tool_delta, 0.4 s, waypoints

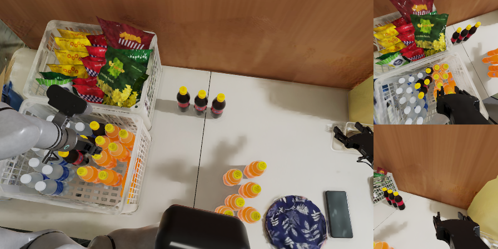R 494 743 219, -15 57 81, 98 -3 20, 64. L -273 708 160, 7 99 12, 87 0 -49, 42. Camera 1008, 0 95 30, 100 0 0

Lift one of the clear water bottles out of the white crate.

L369414483501487485501
